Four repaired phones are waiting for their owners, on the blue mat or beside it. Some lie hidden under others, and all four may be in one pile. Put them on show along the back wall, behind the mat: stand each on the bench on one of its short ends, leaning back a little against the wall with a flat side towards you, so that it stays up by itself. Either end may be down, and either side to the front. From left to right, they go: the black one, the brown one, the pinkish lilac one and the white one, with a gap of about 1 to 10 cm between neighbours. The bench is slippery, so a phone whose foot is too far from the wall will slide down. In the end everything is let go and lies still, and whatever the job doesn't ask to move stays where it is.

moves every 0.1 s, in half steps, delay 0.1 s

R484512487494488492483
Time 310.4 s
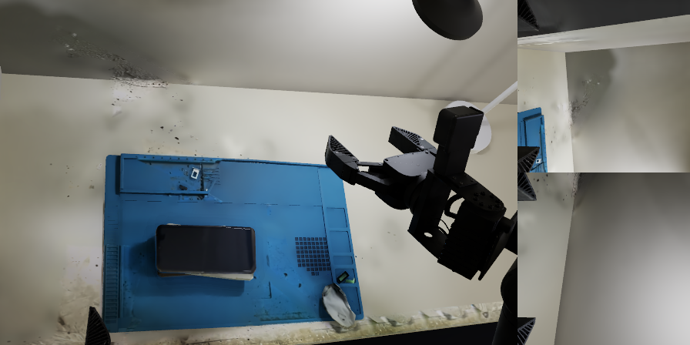C560 R590656347473557577595501532108e636648237 L491654279499523597600499501109e500606139

R471522474488476482484
R462522472487470480486
R462520475488470479494e561460563
R469526475487470477500
R472526475487470477500
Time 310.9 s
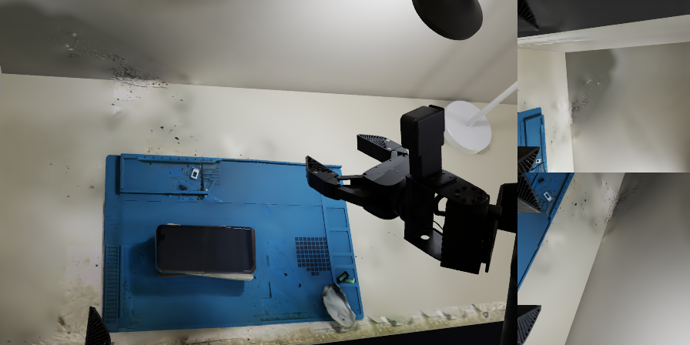C560 R580663338466571562583492555091e643642248 L491654279499523597600499501109e500606139

R469524475487472477500
R468526473489472476500
R468526473489470476500e524438576
R467526472487470477500e515434577
R470526477487470477500
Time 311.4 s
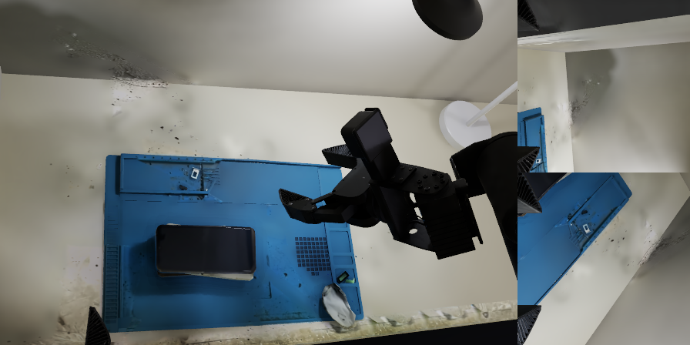C560 R571670330467584543563486576091e650629266 L491654279499523597600499501109e500606139

R468524478487470477500
R466524474488470479500e479436574
R469524475490470478500
R472524475489470476500
R465524473487470477500e450436566
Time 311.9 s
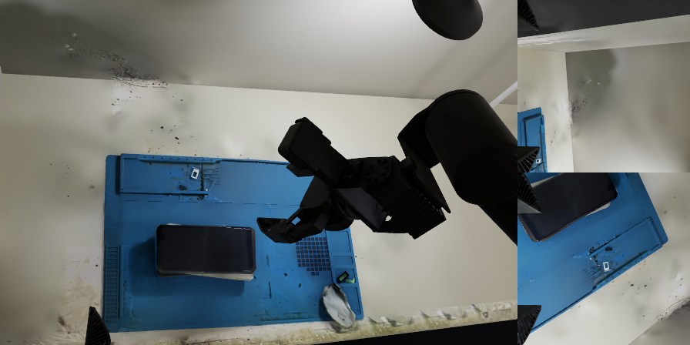C560 R562677322475594524538487592091e644615283 L491654279499523597600499501109e500606139

R467524476489470476500
R470524479490470478500
R467526476488470479500
R469526475487470477500e425444542
R470524477490470478500e422440537
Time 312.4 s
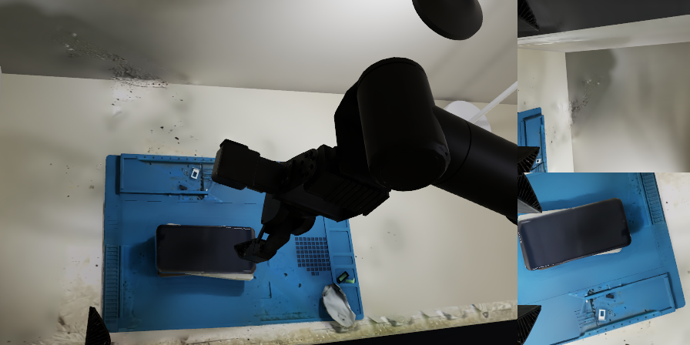C560 R554685313489599506510495599091e628603295 L491654279499523597600499501109e500606139

R476520485494474480500
R483516489496482486500
R487514492497490492500
R490514492499496496500e474472508
R489512491e477468508
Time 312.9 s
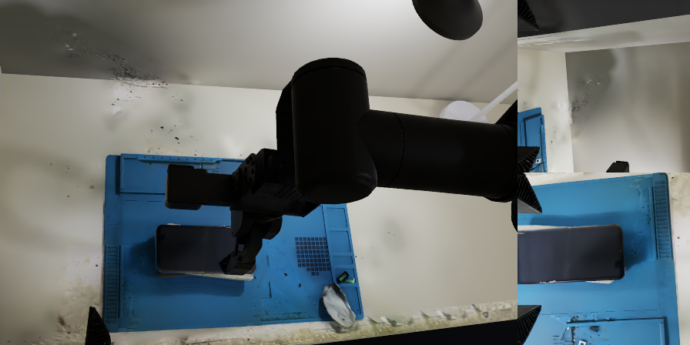C560 R548689308498600500496500600091e615595300 L491654279499523597600499501109e500606139

R494508502502498496500
R494508499
R491510494499498498500
R493510493e483478504
R494510492e483472504
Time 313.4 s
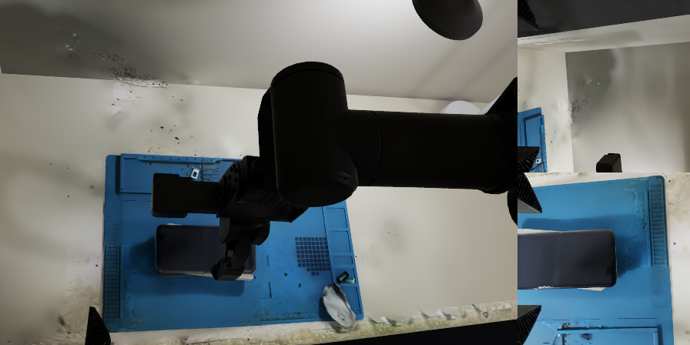C560 R546692306499600499494501600091e611591301 L491654279499523597600499501109e500606139

R502502506
R502500506
hold
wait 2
R483512499500498493500
R467524498501496487500
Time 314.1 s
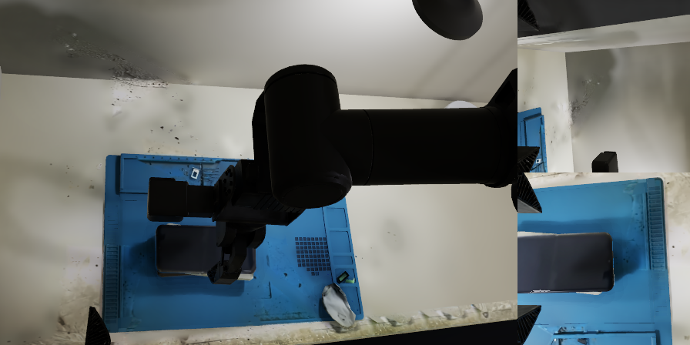C560 R545693308502600500494500600091e606589301 L491654279499523597600499501109e500606139

R475518495502496492500
R489526495501498490500
R497532499499500488500e450500490
R493534493501498490500e449500488
R501516504503500493500
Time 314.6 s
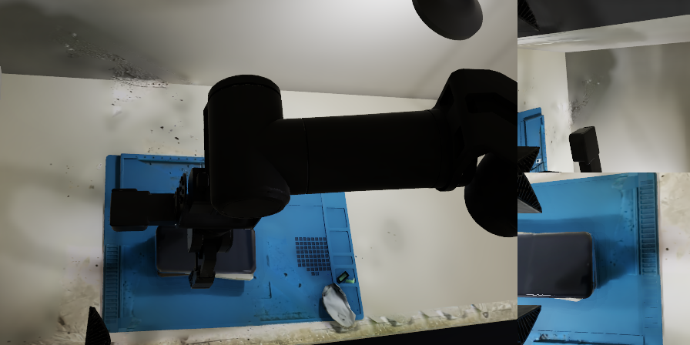C560 R540699307510599501492500600091e594590299 L491654279499523597600499501109e500606139

R499514503501500494500
R501516502
R502520496498498494500
R504518495498498494500e500560486
R495520482496502498500
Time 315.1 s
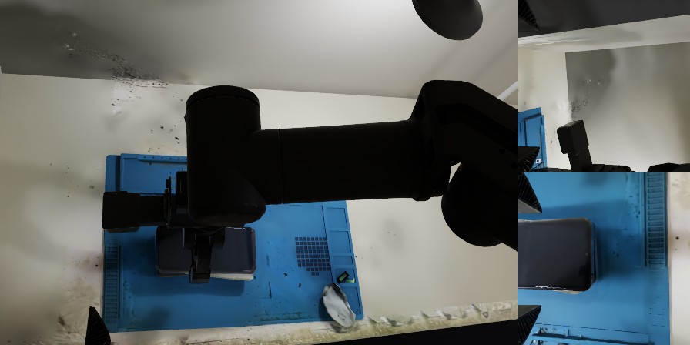C560 R541702309515599503490499600091e590596296 L491654279499523597600499501109e500606139

R498518487498502497500
R498516489
R495512482
R497504488
R499500496
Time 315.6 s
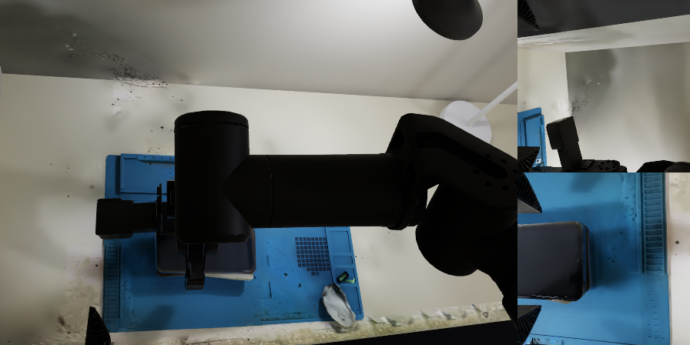C560 R541705308517599502491499600091e590605294 L491654279499523597600499501109e500606139

R499502496
hold
hold
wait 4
R500500500499500498460
R500500500499500498460
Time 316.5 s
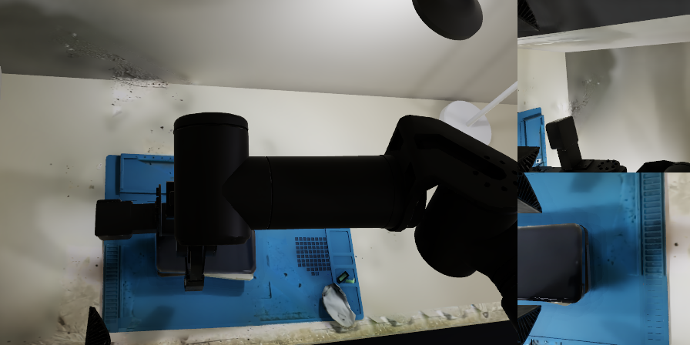C560 R540705307517599501491500600085e590605293 L491654279499523597600499501109e500606139

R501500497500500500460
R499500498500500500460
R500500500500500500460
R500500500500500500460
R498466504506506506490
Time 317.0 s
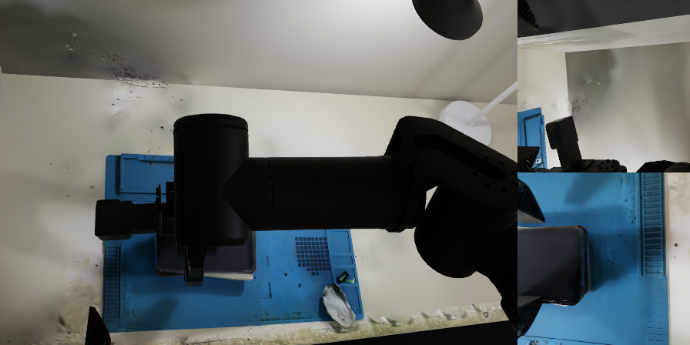C560 R540705307517599502491500600075e592604294 L491654279499523597600499501109e500606139

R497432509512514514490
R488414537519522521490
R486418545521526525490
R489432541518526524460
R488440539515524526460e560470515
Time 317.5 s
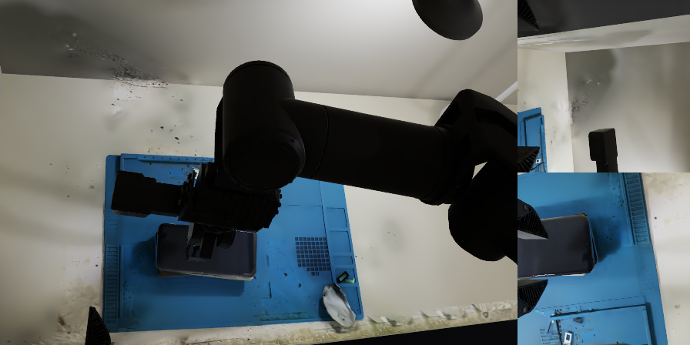C560 R539688312502599514510486598034e600600298 L491654279499523597600499501109e500606139

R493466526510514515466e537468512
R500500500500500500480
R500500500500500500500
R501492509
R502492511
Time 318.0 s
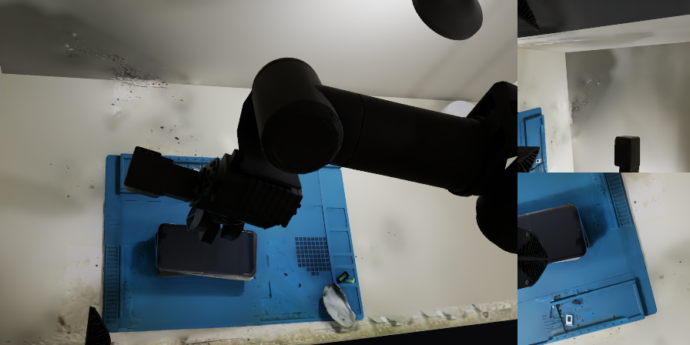C560 R538685315496598517517483597000e606597299 L491654279499523597600499501109e500606139

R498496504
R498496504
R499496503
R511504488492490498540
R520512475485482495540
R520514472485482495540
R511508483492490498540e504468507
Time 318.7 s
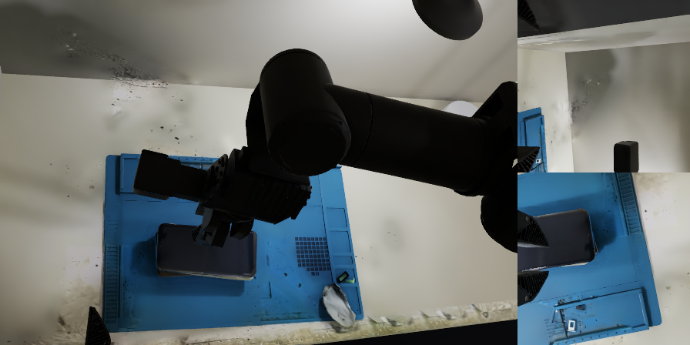C560 R541686311497600509507491599038e608596299 L491654279499523597600499501109e500606139

R509510489494494499540e501458509
R516510499497492495540
R514512496497492495528
R507512493496492498515
R508512490496492498506e494466506
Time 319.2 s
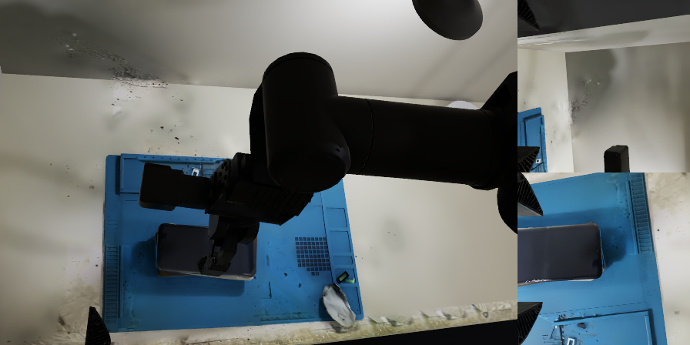C560 R543689309498600504501496600091e608591301 L491654279499523597600499501109e500606139

R509510492496494498500e492460506
R513508501498494497500
R507508500
R503504498
Re496490501
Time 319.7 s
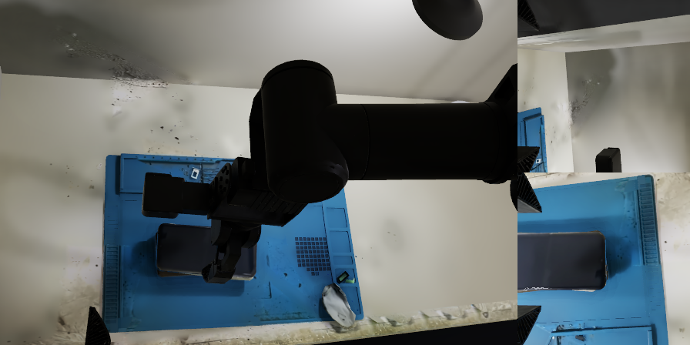C560 R544691307499600501498499600092e608587301 L491654279499523597600499501109e500606139

Re496490501
hold
hold
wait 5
R496522498498498494500
R492540496498498489500
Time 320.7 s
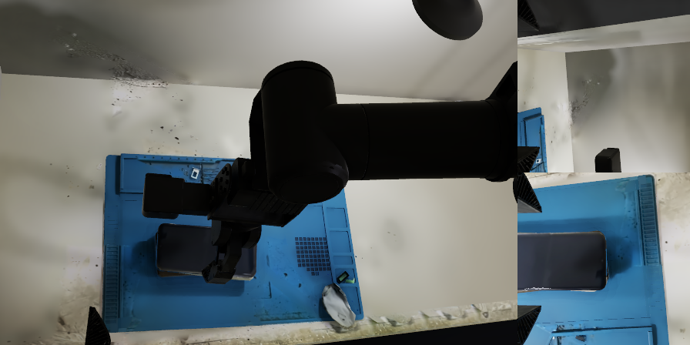C560 R543692308500600501497499600092e606587301 L491654279499523597600499501109e500606139

R492546491499500488500
R498528494500500493500
R501522497
R504524502499500496500
R503526498498500494500
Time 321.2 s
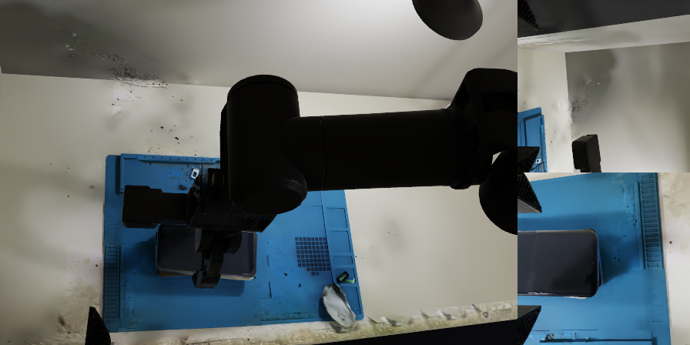C560 R542700307506600501496500600092e598590300 L491654279499523597600499501109e500606139

R501522497
R502518499499500496500
R503518498
R502518499499500496500
R503518498
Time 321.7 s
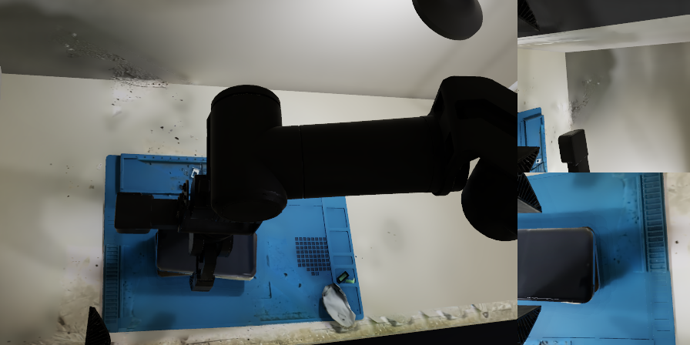C560 R542704307510600500496500600092e595592299 L491654279499523597600499501109e500606139

R501510497
R502506499
hold
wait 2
R501504502
R501504502
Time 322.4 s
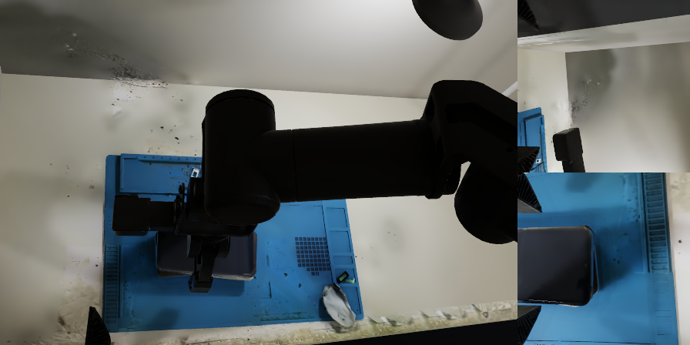C560 R542705307510599500496500600092e593593298 L491654279499523597600499501109e500606139

hold
hold
hold
hold
R500500500499500498460
R500500500499500498460
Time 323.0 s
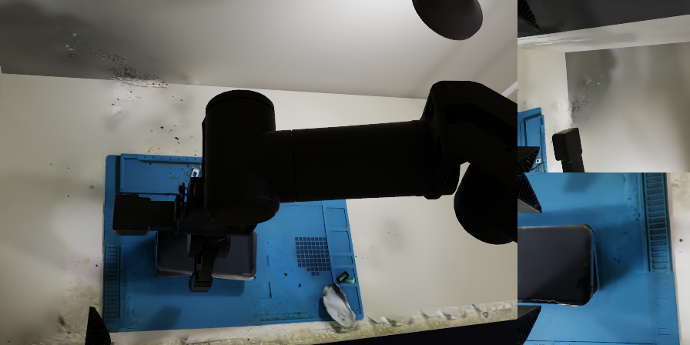C560 R543706306511599499496501600085e593593298 L491654279499523597600499501109e500606139

R499498503502500499460
R502498503500500500460
R500498500500500500460
R499498503500500500460
R500484500500502500490
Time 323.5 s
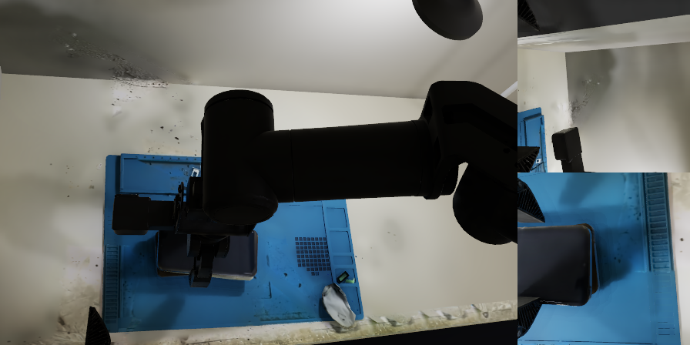C560 R543706306511599499496501600075e595592298 L491654279499523597600499501109e500606139

R498470501
R494438509501508512490
R492414517503516522490
R492406539504520528490
R486412545502520532490
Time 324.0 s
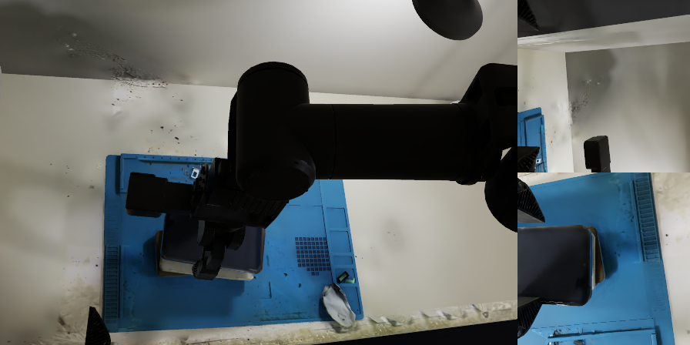C560 R542691309499600500506500600075e603588300 L491654279499523597600499501109e500606139

R491448530502512521490
R498480511500504507490
R498498497
hold
hold
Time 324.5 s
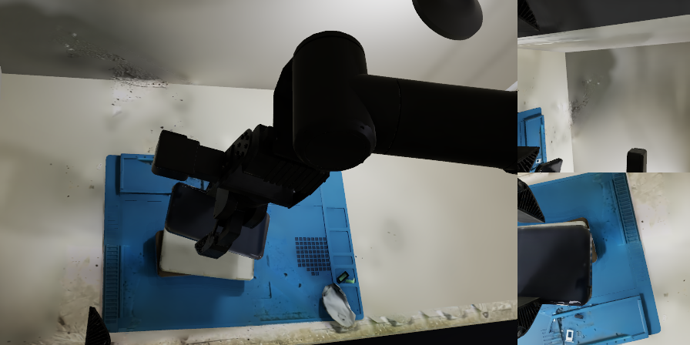C560 R541684313490600501511501599075e614585301 L491654279499523597600499501109e500606139

hold
R493496522508512509490
R488492539518522517490
R491494544519526521490
R489494538516526521490
R490496540518526519490
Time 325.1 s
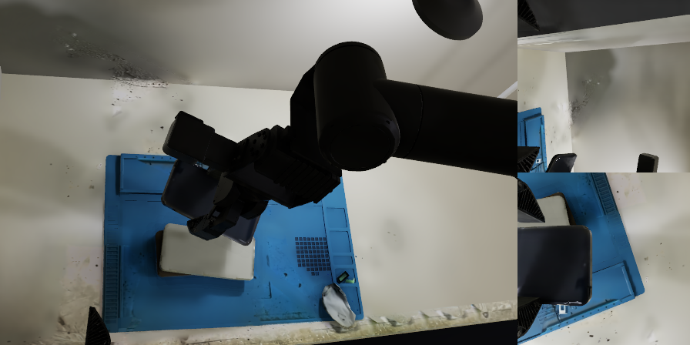C560 R538682323478596518529489595075e621589300 L491654279499523597600499501109e500606139

R489496541519526521490
R490498540516526521490
R490498540516524521490
R489498541519524521490
R490500540519526521490
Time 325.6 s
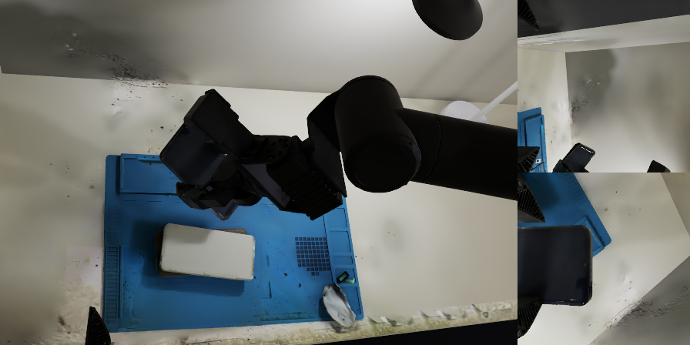C560 R535680336467585541553480582075e629597297 L491654279499523597600499501109e500606139

R491502537518526519490
R490502540518526519490e512554478
R490504540516524521490e506558477
R490506540517526522490
R493506540518528519490
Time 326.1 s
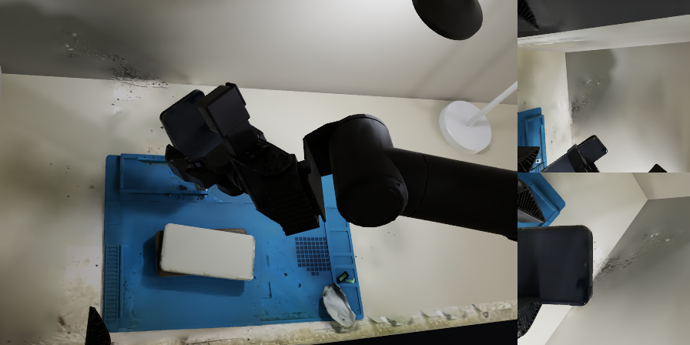C560 R532678349465569564575479563075e632608292 L491654279499523597600499501109e500606139

R489508538516526521490
R489508541517524522490
R491510542518526519490
R490512540518526519490
R488510539519526521490
